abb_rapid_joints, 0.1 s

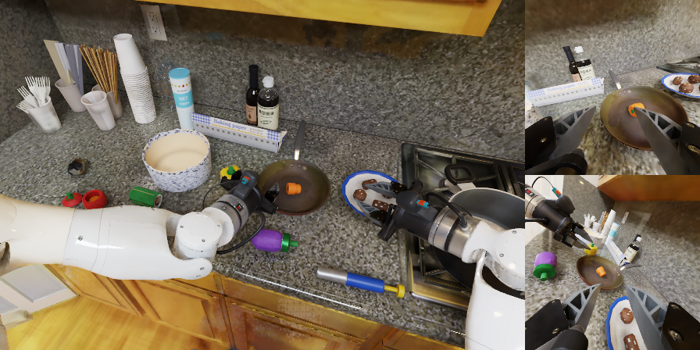R joints -61 -70 100 -90 -9 11 79, 572 -146 142, 57 77 -28, 80 -46 38, 36. L joints -15 -43 38 -114 -96 -9 46, 601 93 100, 91 -25 -33, -31 -94 -16, 61. Camera 87 -15 668, 68 15 -72, 21 -98 0
T_ROB_R: MoveAbsJ [-61.5,-69.9,100.4,-89.8,-8.8,10.5,78.9], vmax, fine, tool0;
T_ROB_R: g_MoveTo 36.4;
T_ROB_L: MoveAbsJ [-15.3,-42.8,38.2,-114.5,-96.3,-8.8,46.1], vmax, fine, tool0;
T_ROB_L: g_MoveTo 60.6;

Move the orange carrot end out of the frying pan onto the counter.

T_ROB_R: MoveAbsJ [-59.9,-63.1,95.5,-89.0,0.0,13.1,81.6], vmax, fine, tool0;
T_ROB_R: g_MoveTo 35.7;
T_ROB_L: MoveAbsJ [-14.0,-50.0,32.6,-111.3,-108.1,-6.4,52.9], vmax, fine, tool0;
T_ROB_L: g_MoveTo 60.1;
